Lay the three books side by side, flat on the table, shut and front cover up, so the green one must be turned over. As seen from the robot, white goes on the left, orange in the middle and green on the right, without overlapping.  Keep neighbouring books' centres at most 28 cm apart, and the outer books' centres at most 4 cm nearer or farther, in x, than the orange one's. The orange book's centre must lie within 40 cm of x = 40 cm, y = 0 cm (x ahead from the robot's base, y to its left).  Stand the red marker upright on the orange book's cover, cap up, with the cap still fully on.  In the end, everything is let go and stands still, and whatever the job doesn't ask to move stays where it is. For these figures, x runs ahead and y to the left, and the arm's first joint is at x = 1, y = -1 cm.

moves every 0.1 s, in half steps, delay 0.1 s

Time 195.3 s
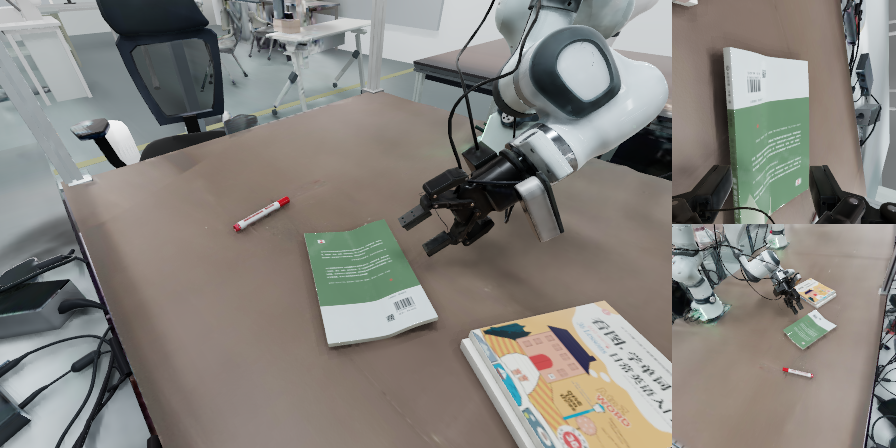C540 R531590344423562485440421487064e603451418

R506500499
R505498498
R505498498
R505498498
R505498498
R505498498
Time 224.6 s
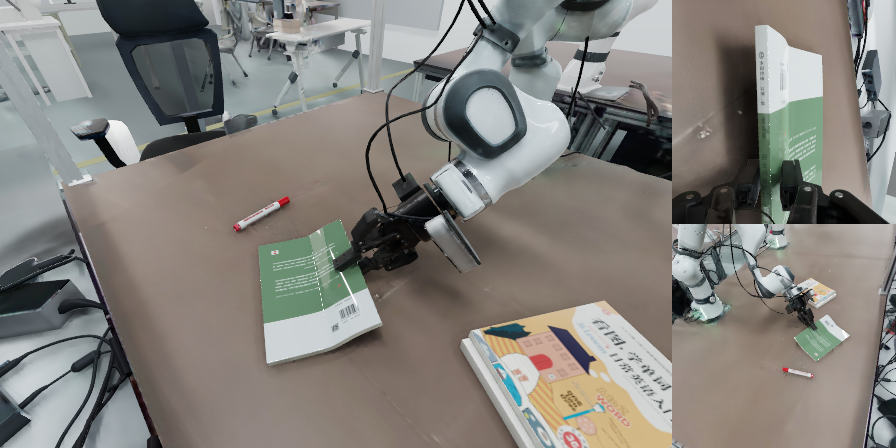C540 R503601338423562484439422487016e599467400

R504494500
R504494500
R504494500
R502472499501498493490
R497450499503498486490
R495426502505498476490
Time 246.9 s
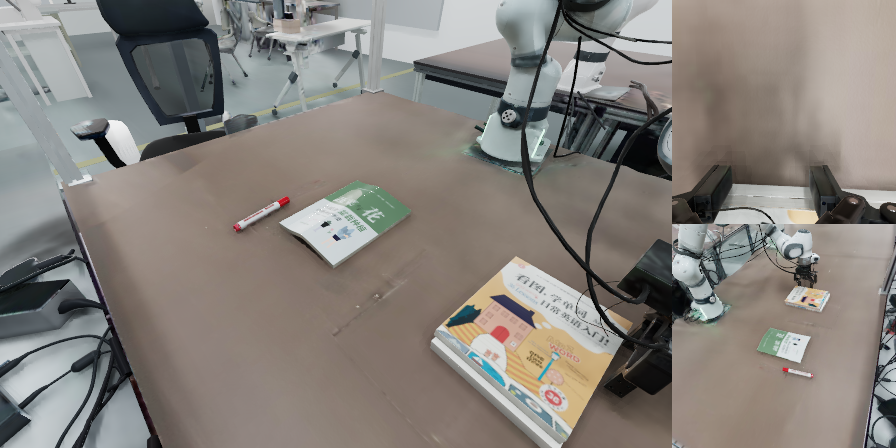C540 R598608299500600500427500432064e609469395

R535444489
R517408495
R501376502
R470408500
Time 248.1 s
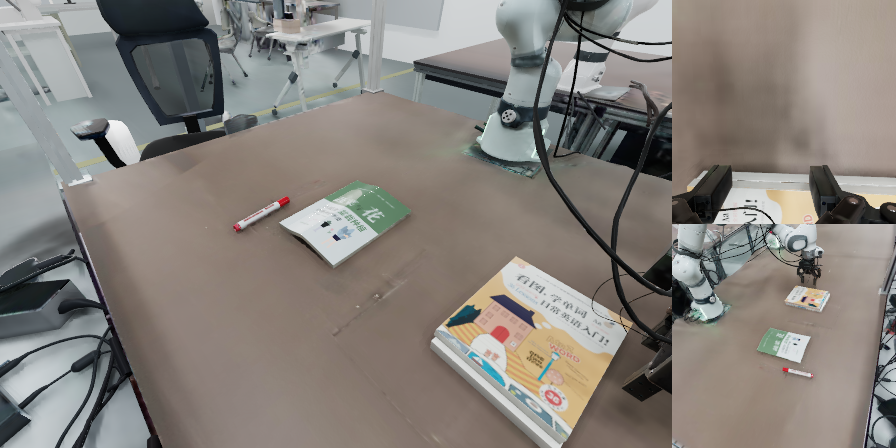C540 R595599295500600501426501433064e608468396

R502524495
R502522495
R502522495
R500520496
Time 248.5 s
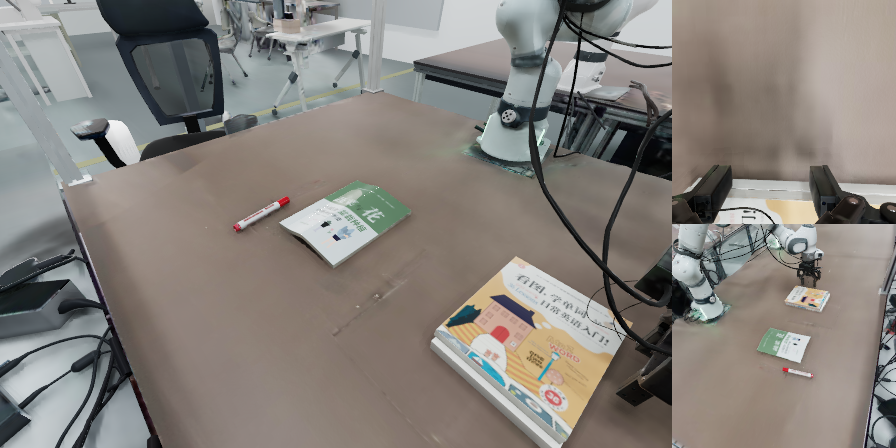C540 R595603295500600501426501433064e608470395

R500516496
R500510496
R500506496
R500504496
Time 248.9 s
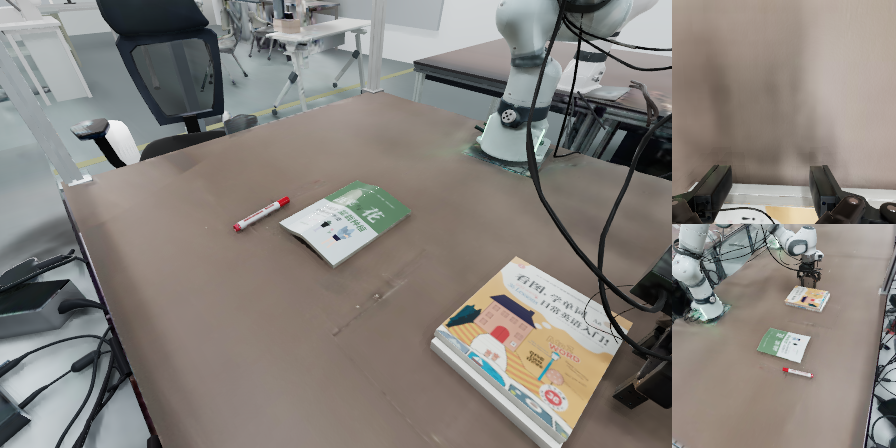C540 R595604295500600501426501433064e608471394

R500504496
R499504498
hold
hold
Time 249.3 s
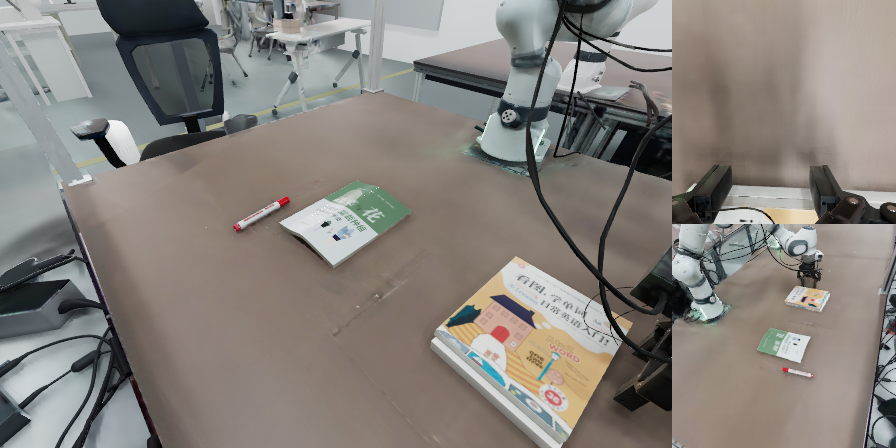C540 R595605294500600501426501433064e608471394

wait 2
R487500501500506500500
R476498504500510500500
R464498507499512498500
R461498510499512498500
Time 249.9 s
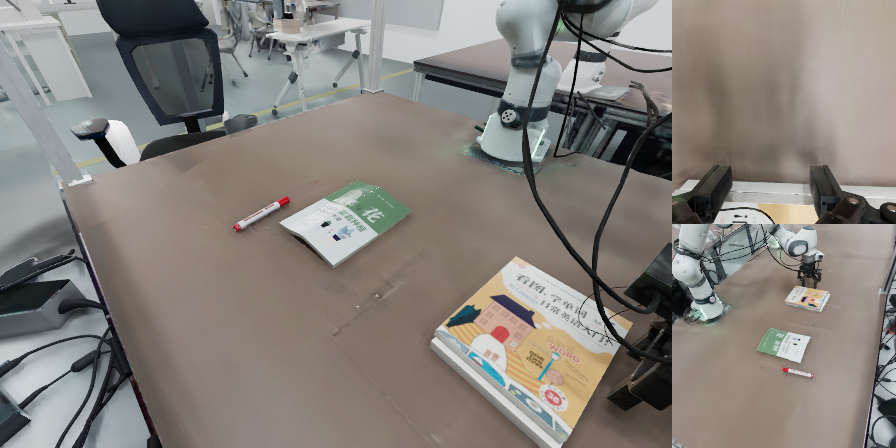C540 R593605295499600501426500433064e608471394

R459498511498510496500
R460498513500508496500
R450496531500506496500
R441492545500504496500
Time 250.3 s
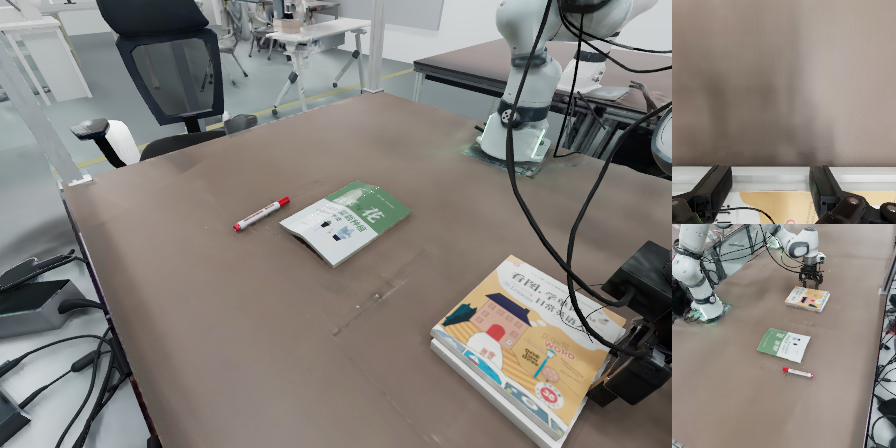C540 R587605295498600501424499435064e606471394

R437492565500504496500
R434490583500504496500
R454488579500504496500
R457484586500502496500
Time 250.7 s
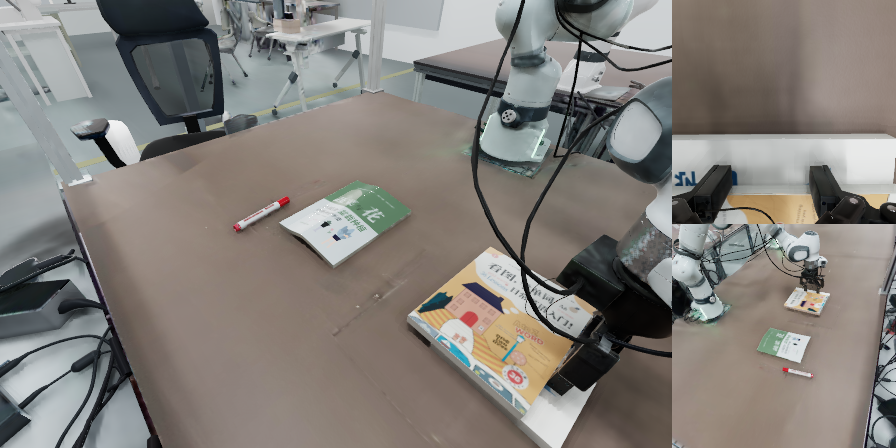C540 R576606300498600500423498436064e603470396

R458482593
R471482583502502495500
R464482588502502495500
R459482592499504494500
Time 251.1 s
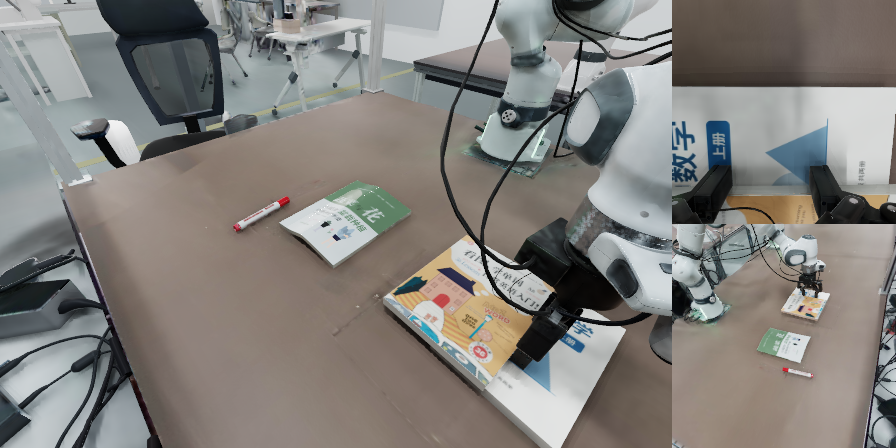C540 R569606308498600501423499436064e600467400

R470484581499504494500
R464486588500504496500
R461484591
R473482577
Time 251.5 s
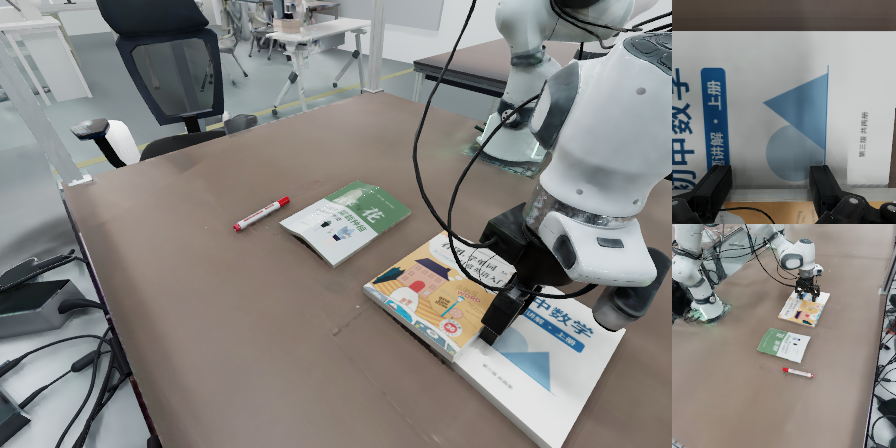C540 R562606316498600501423499436064e598465403

R467482584
R462480588
R471480578
R474454575
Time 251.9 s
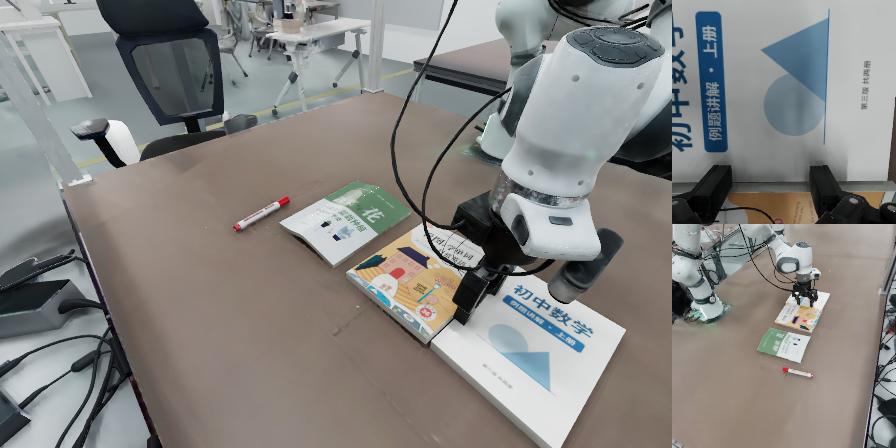C540 R554606325498600501423499436064e596462407

R479426568
R492396556498502495500
R501376552499502494500
R513400545499502494500
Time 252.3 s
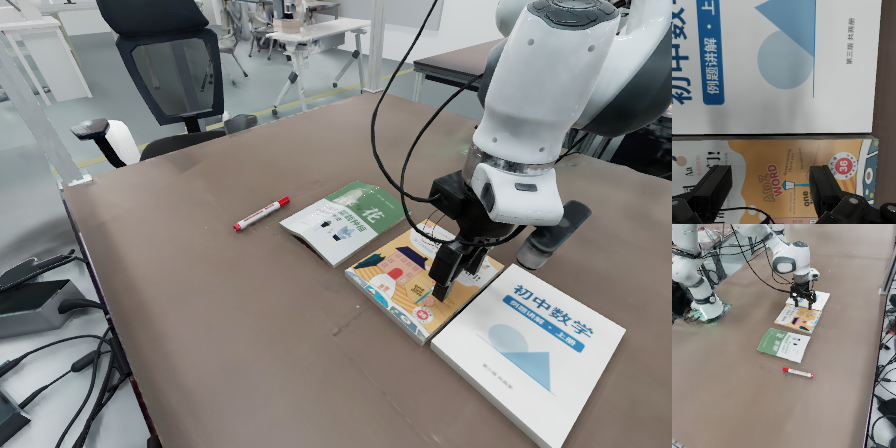C540 R547599330498600500423498436064e595458412

R523432538501502493500
R528468534501502493500
R527488532501502493500
R525494526501502493500
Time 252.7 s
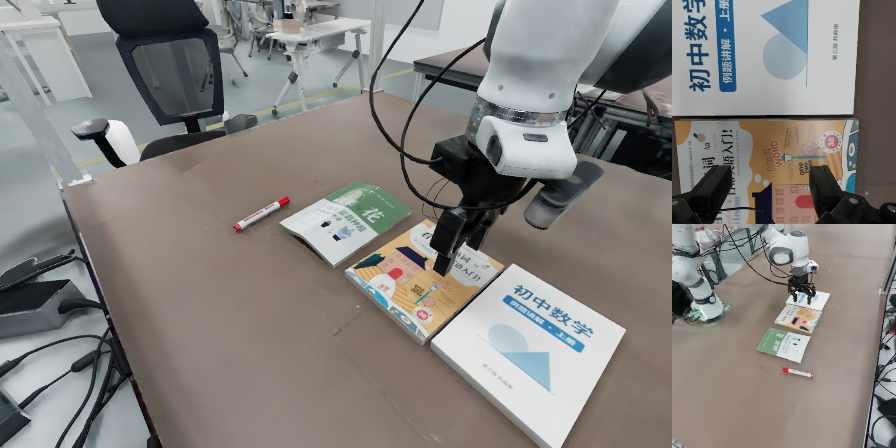C540 R547589332497600500423498436064e598453418

R523492523501502493500
R522490521501502493500
R521490519499502494500
R521490519499502494500
R521490519499502494500
R521490519499502494500
R520490520499502494500
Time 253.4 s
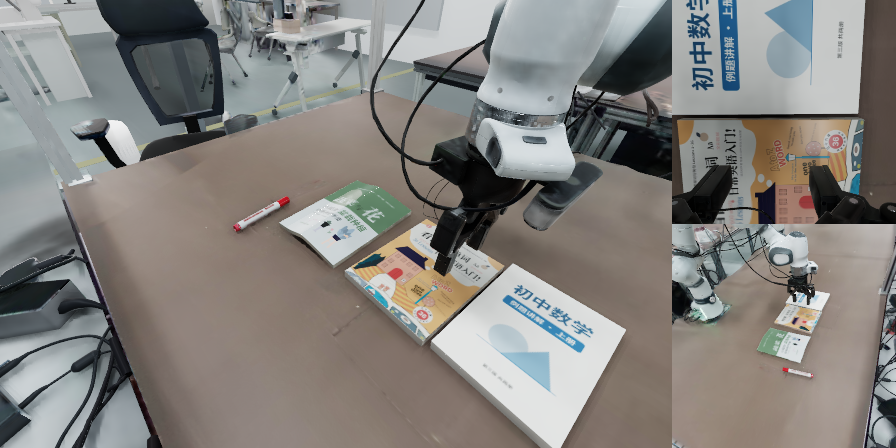C540 R547590333498600500423499436064e598453418

R517488519
R512486517
R510488513
R509490511
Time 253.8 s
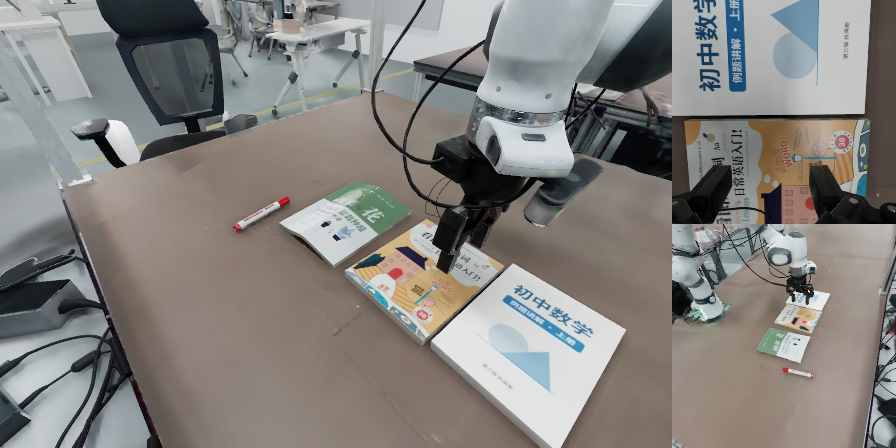C540 R549590334499600500423499437064e599453419

R508492509
R506494508
R505494507
R503496507
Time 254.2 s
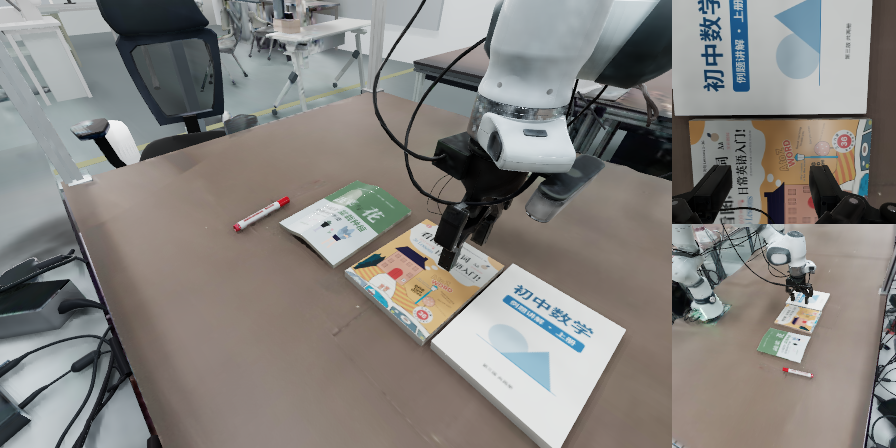C540 R549589335500600500423500437064e599452420

R502496505
R502496505
R504496505
R504496505
R504496505
R484498507499510498500e495500502
R429500522495534498500e475506507
R350506546488570498500e447516512
R263512582480608500500e416526522
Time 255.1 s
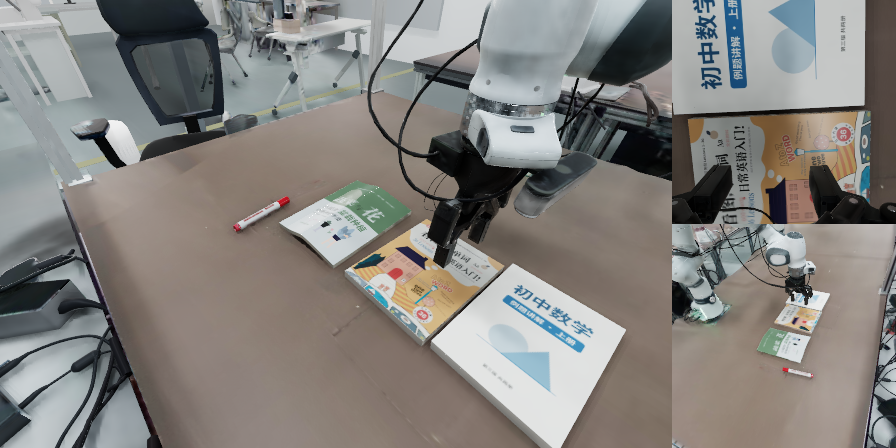C540 R546589337501600499418500443064e597452421

R298514562484588503500e428526514
R261524591481604502500e410538518
R239534622477624501500e396550526
R297534589481598502500e415546515
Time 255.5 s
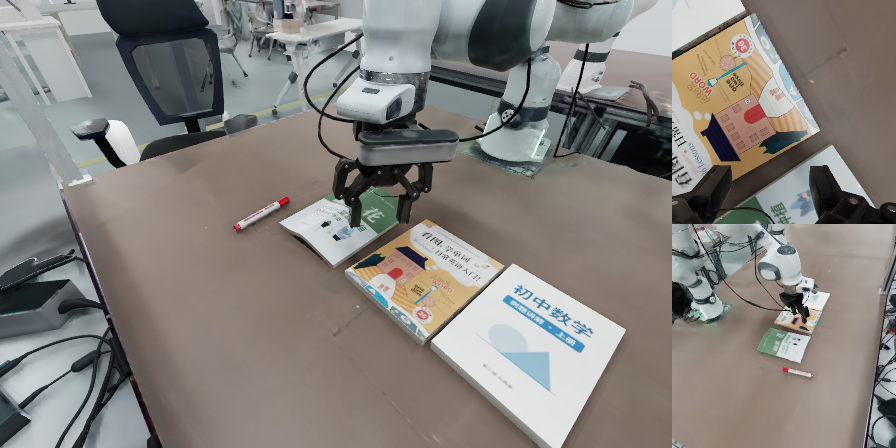C540 R514588353498599489400497491064e588453427

R276538632481606502500e405552528
R281536654479610502500e409552537
R292532663478610505500e414552542
R333530638485584505500e430546535
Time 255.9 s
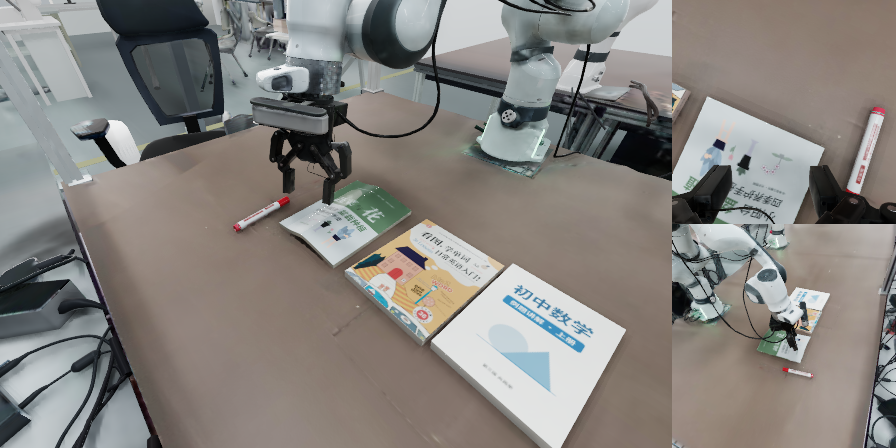C540 R482590377490598483411499545064e577457434

R398528575490552502500e451536517
R447524514495526502500
R473518477496512502500
R482516469497506503500
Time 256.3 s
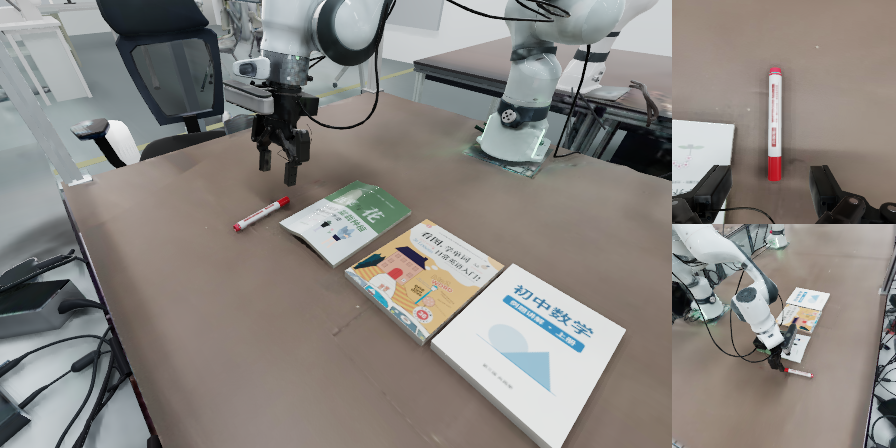C540 R468591394484597482426501567064e571460439

R481516476499506503500
R479518483499506503500
R478518485499506503500
R478518485
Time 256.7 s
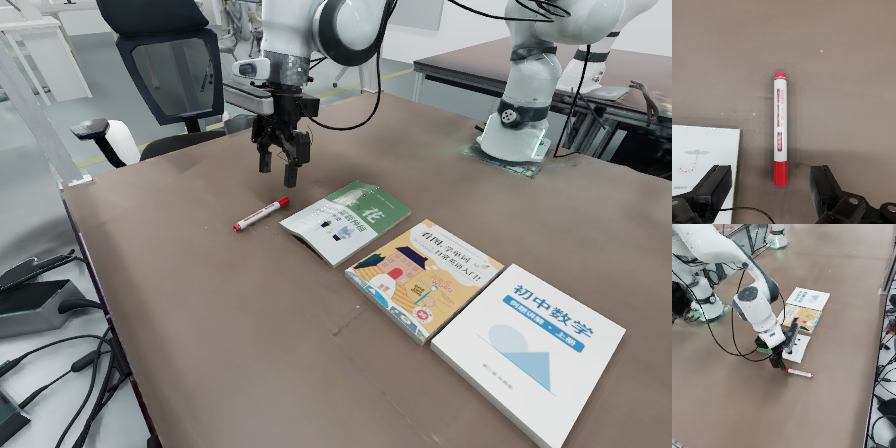C540 R468591392484597481426501568064e571460439

R478518485
R478518485
R478518485
R481518486
R485516491
R489510496
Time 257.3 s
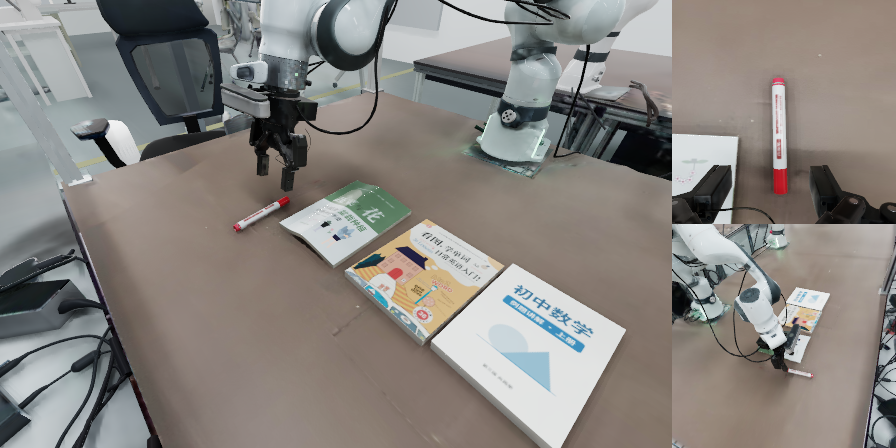C540 R466593390483597480428501569064e570462438

R495502502
R498496505
R501494506
R501494508
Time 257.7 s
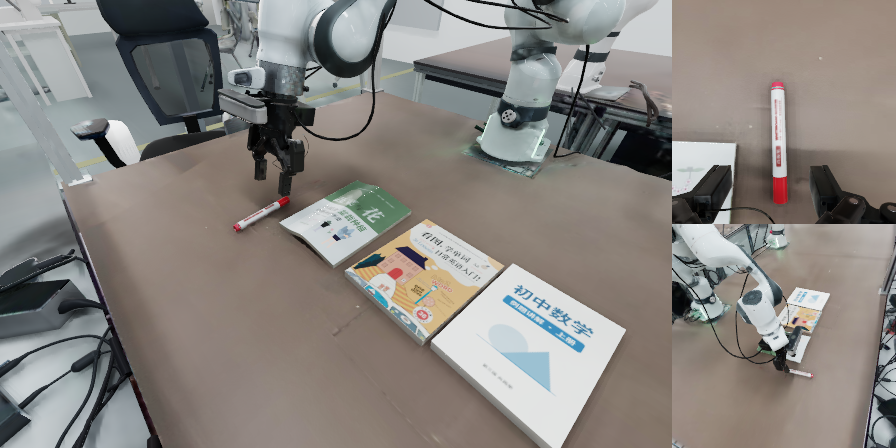C540 R465594389483597480428501569064e569463437

R501494508
R503494507
R502494505
R504494505
R504494505
R504494505
R502494505
R502494505
R499516503503498501480
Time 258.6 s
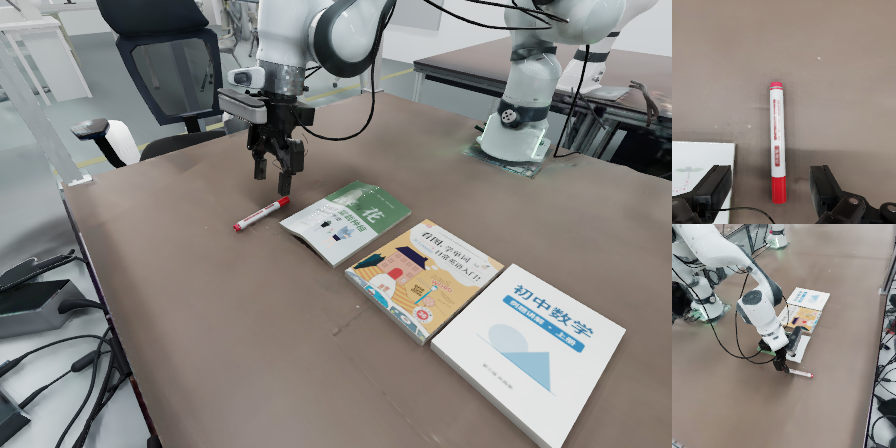C540 R465594390483597481428501569064e569463437

R496532500502498499480
R492544497502498499480
R490540498500498500491
R488538497
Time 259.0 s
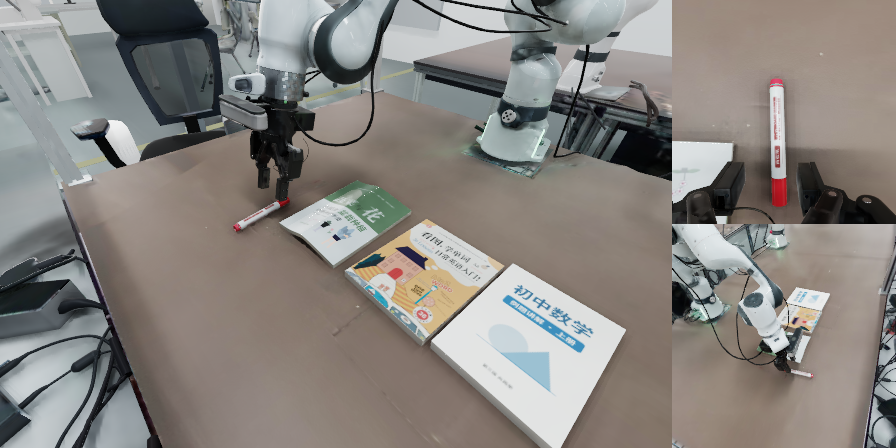C540 R465598389483597481428501569044e567465437

R489530496
R491526495501496502500
R491522495
R493520494
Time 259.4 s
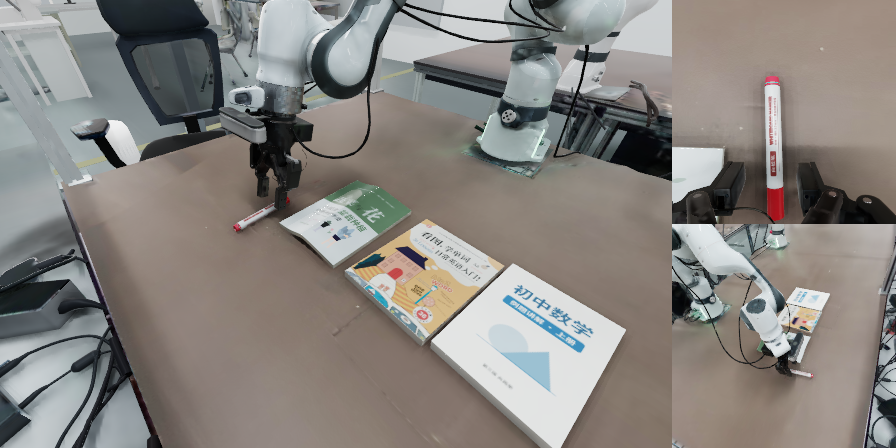C540 R464603389483597481428501570044e565468435

R494518496
R493518499
R493518499
R495512498
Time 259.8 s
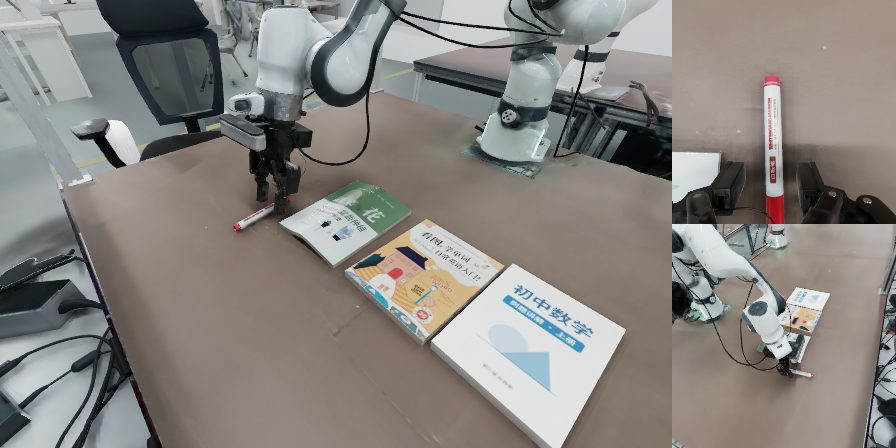C540 R463605388483597481428501570044e563470435

R496506500
hold
hold
hold
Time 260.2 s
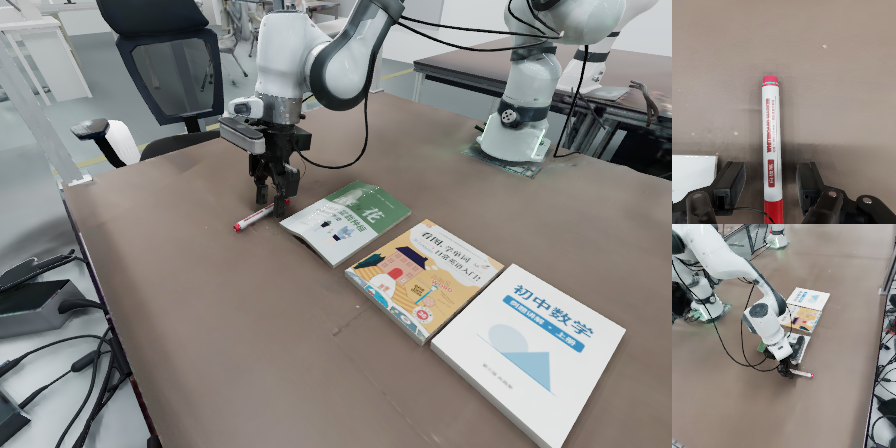C540 R463607388483597481428501570044e563471434

R500500500500494500460
R500500500500494500460
R500500500500496500460
R500500500500498500468
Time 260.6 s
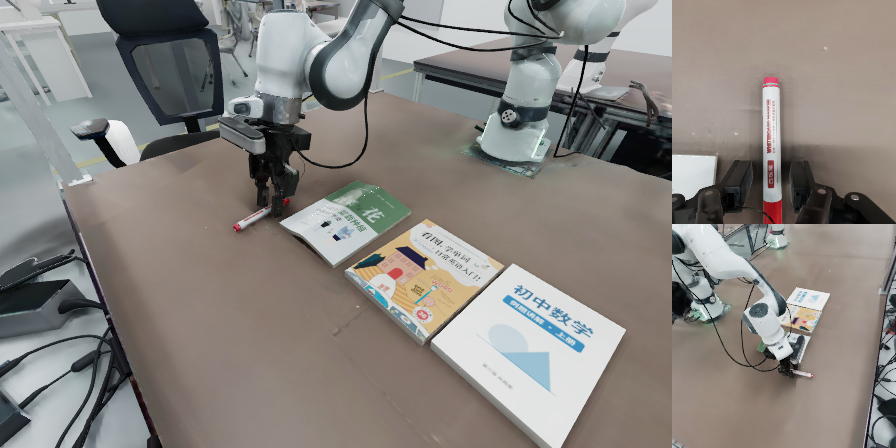C540 R463606388483597481427500569027e563471434

R501502502500498500479
R501502502500498500486
R501502502500498500486
R501502502500498500486
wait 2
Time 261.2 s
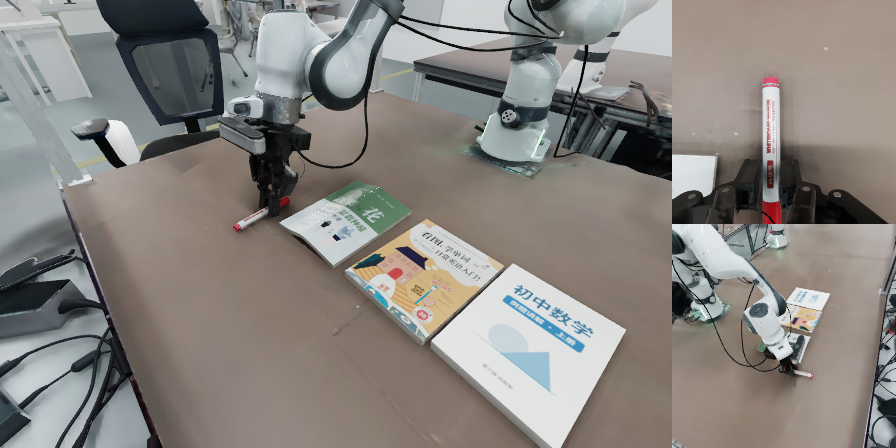C540 R463606388483597481427500568014e563471434

hold
hold
hold
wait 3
R512476497
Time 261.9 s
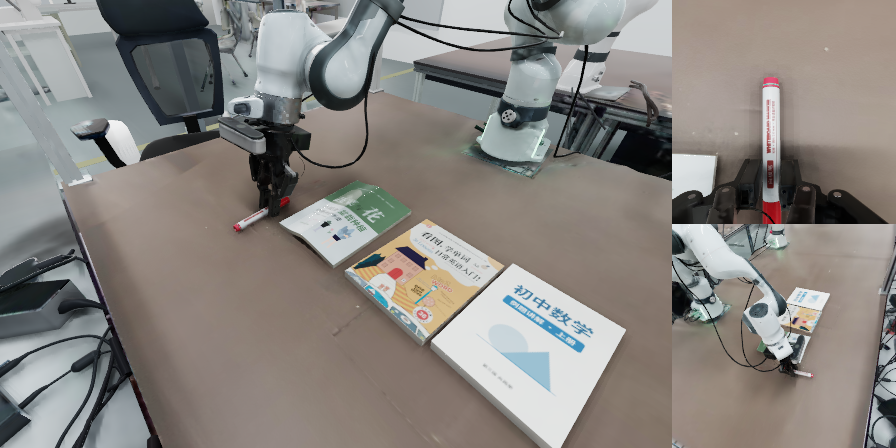C540 R463606388483597481427500568014e563471435

R522450495
R541430484503508486490
R560412478503518472490
R581402471506526458490
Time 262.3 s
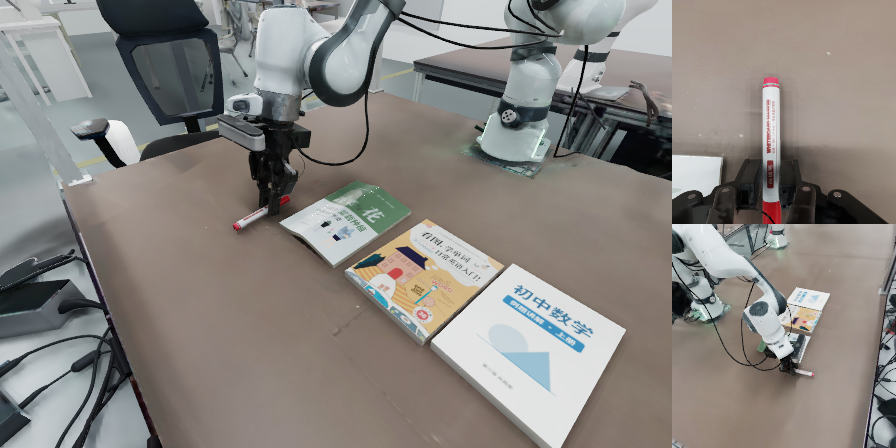C540 R464604387485597481427502569014e564470435

R588400466509530455490
R591406464510532454490
R593416464510534454490
R593426464510534454490
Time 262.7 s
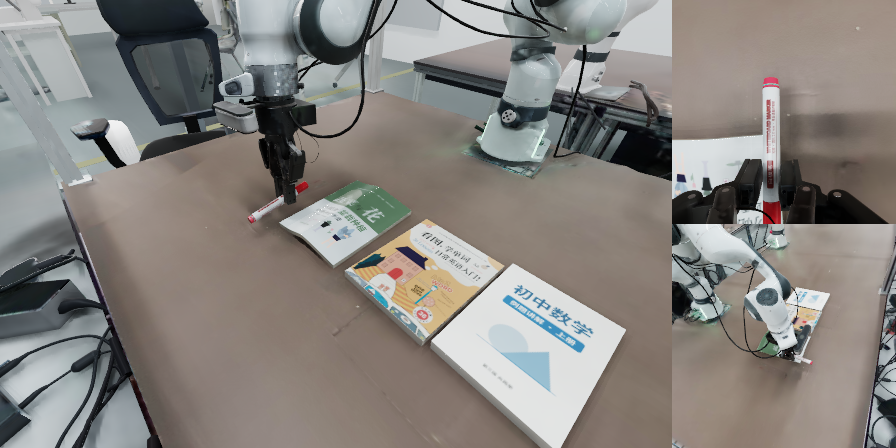C540 R476592381505598483439516578014e568465434

R591432463509532457490
R571444469507526466490
R571446467507526466490
R577446462506528465490
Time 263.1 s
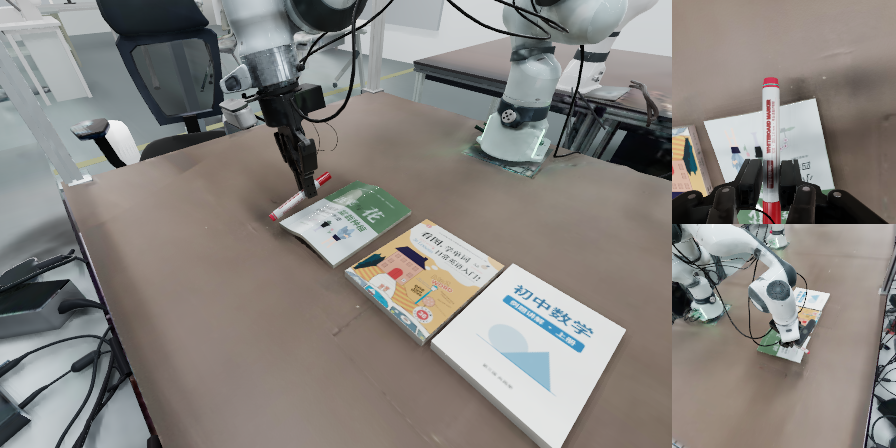C540 R487585376522596485454524585014e569464433

R570452465506524469490
R572452460507526466490
R579454457508528464490
R570460461507524466490
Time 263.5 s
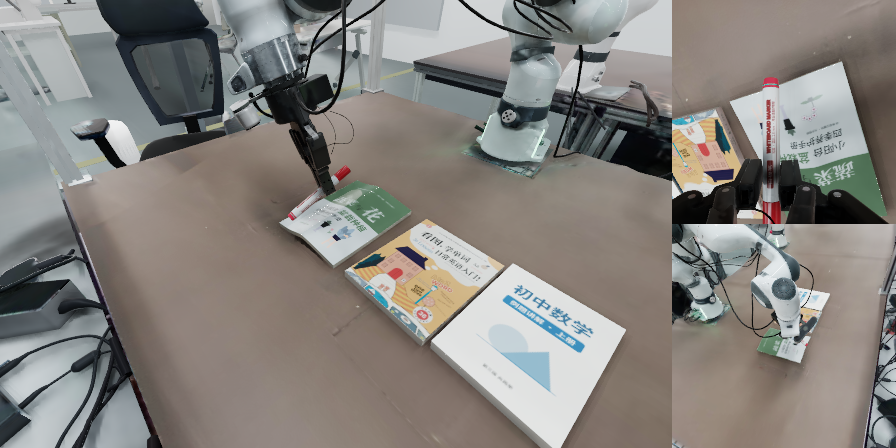C540 R497580371536592484468528590014e570464432

R572464455506524465490
R577466451507526462490
R565472459507522466490
R568472455508524464490
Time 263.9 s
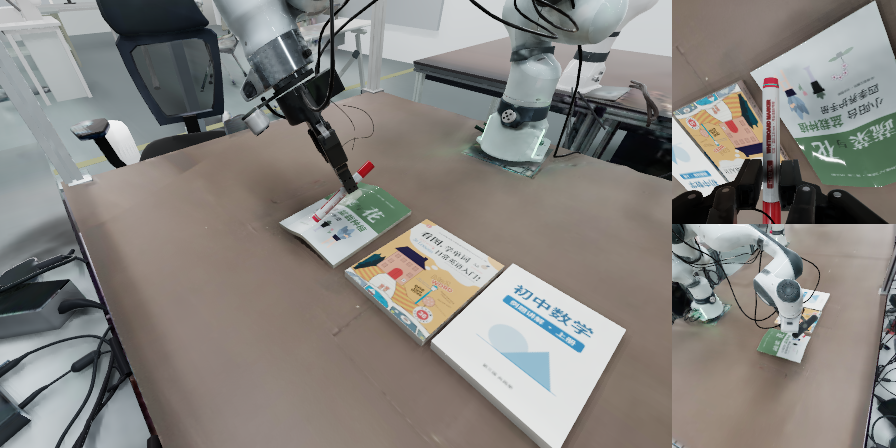C540 R508576366549585481483531594014e569465431

R574470450509528461490
R559472459508522468490
R562474458507524466490
R570474454508526459490
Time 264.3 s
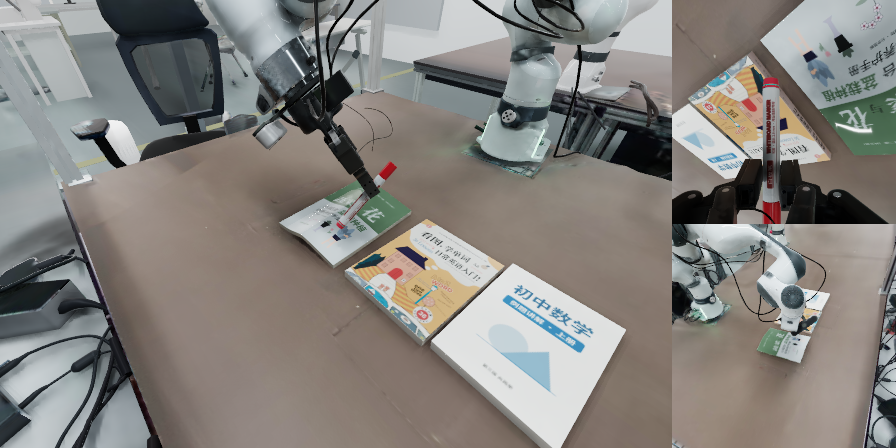C540 R516574360559577477498530595014e568467430

R577474451508530453490
R579478450509532450490
R573484453510532448490
R570486456510532448490
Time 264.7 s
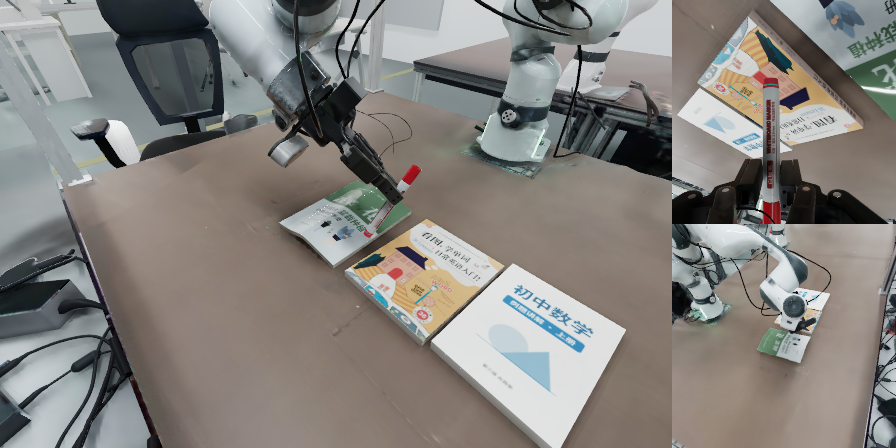C540 R526573353570565469517527595014e566469429

R562490462509532446490
R557494466509532446490
R548496470509532446490
R539498474510532448490
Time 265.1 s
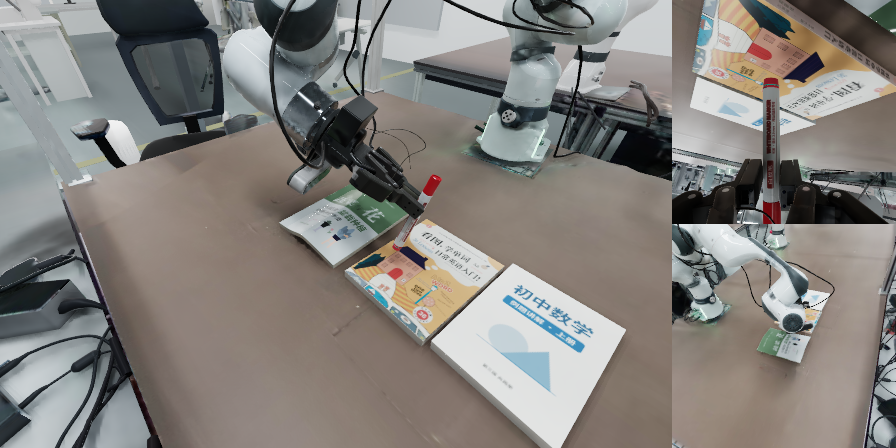C540 R534574347578548459537518591014e563474429

R530494483508522459490
R524494490506516469490
R520492491505512476490
R519492489506510478490
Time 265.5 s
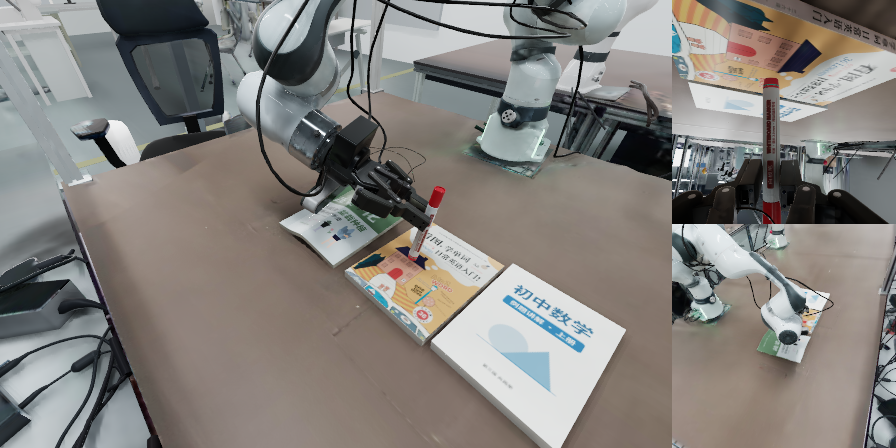C540 R537578345580535451549508587014e559479429

R520492491505508481490
R520494491505508481490
R518494492505508481490
R516494493505508481490
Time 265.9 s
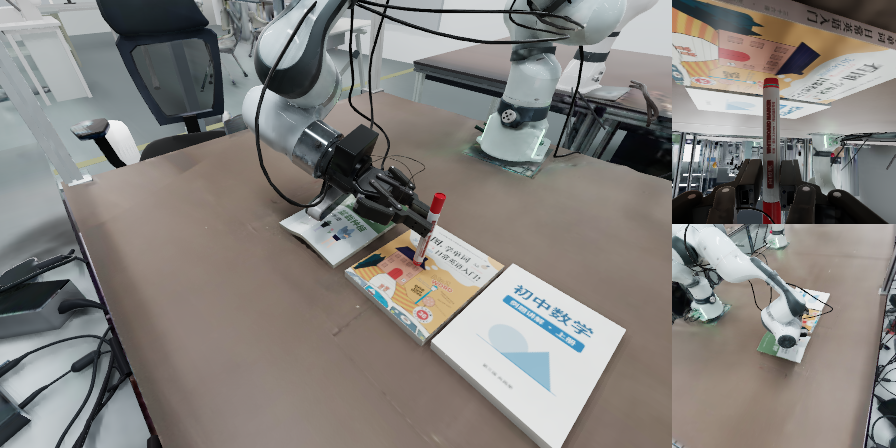C540 R538580344580531449553505585014e558481429

R515490494504506483490
R514484496503504488490
R512480497504504489490
R510476498502502490490
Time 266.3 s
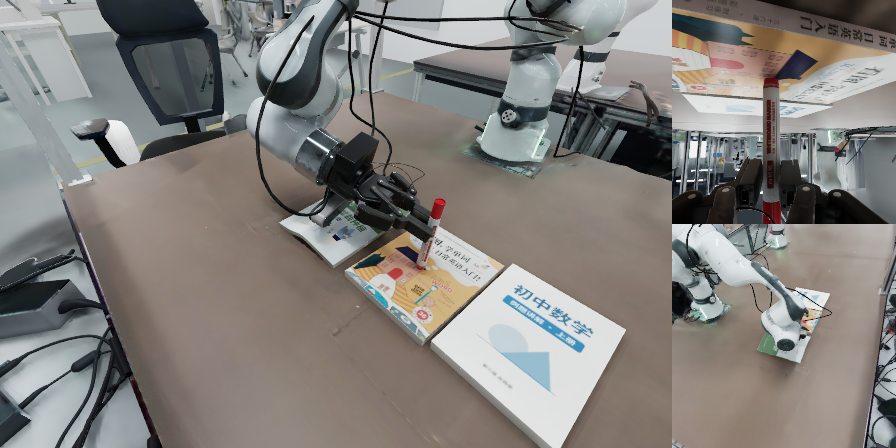C540 R539582343580529447555502584014e557483429

R510476498502502490490
R512476497502502490490
R512478497502502490490
R512478497502502490490
R512478497502502490490
R512478497503502492490
R512478497503502492490
R511480500503500492490
R509482500503500492490
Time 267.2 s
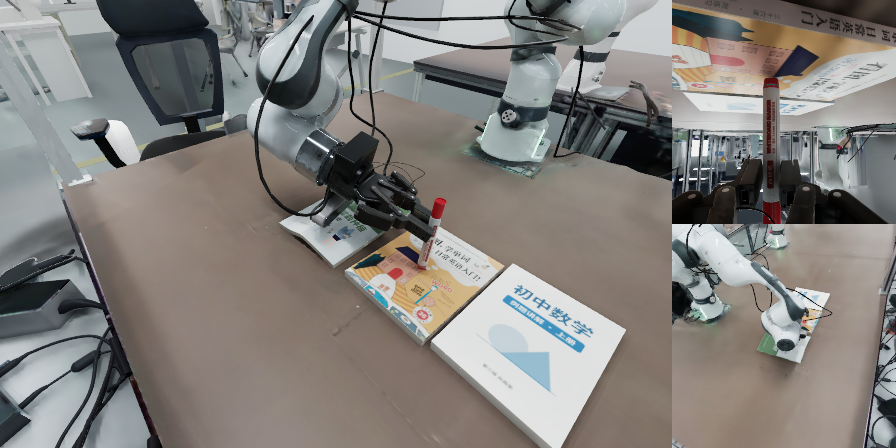C540 R539581343580528447555502583014e557483429

R509482500504500494490
R507484501502502495490
R507484501
R507484501
R509484500
R509484500
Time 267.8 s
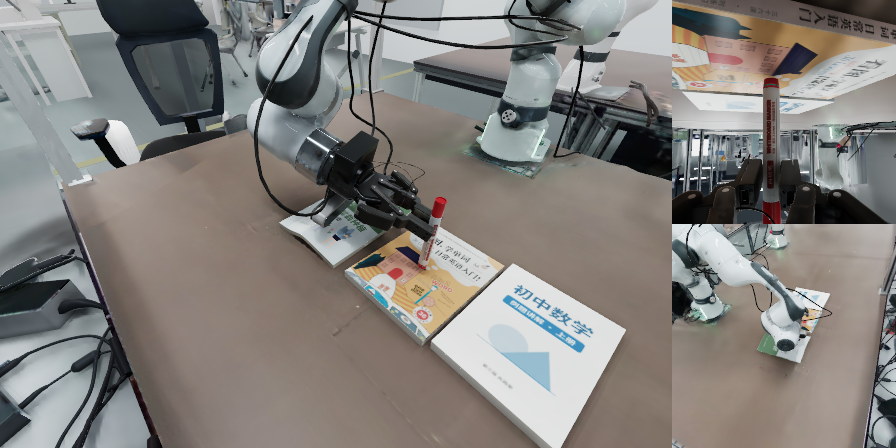C540 R539581343580527446555501583014e557483429

R509486500
R507486501
R507486501
R507486501
R507486501
R507486501
R507488501
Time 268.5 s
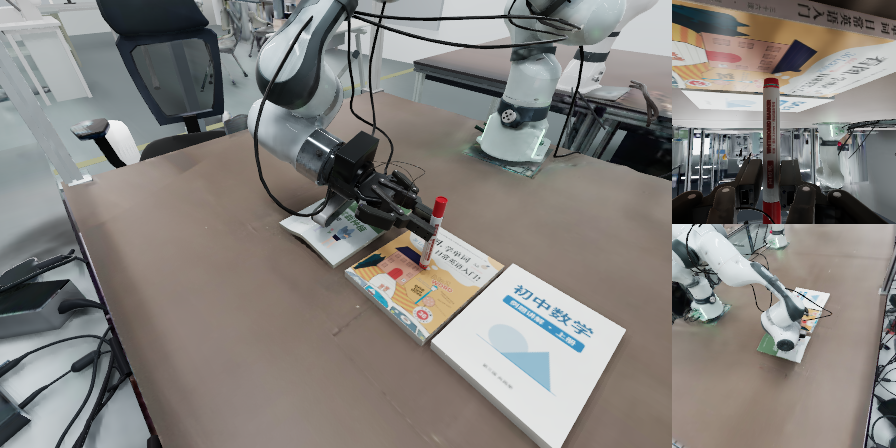C540 R539580343580526446556500583014e557483429

R505490502
R503492503
R503494503
R503494503
R503494503
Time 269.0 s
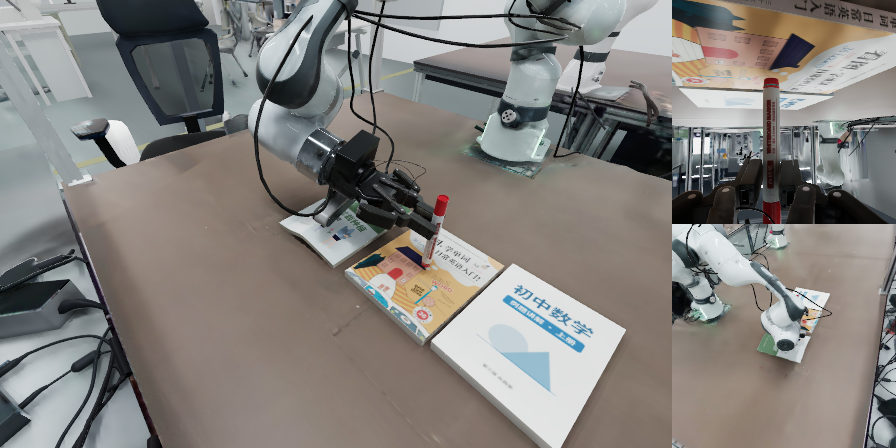C540 R540580343580525446556499583014e557482430

R503496501
R501496502
hold
hold
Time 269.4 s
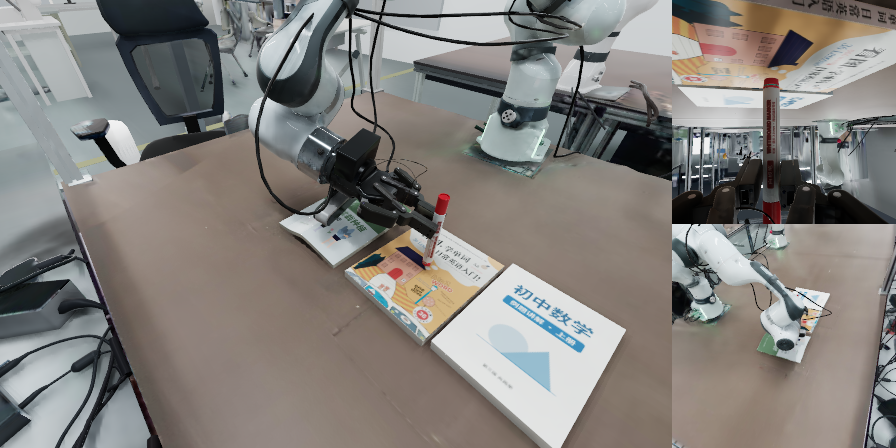C540 R540579343580525446556499583014e557482430

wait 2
R501504502
R500510500
R500514500
R498520501
R497524499
R496528500
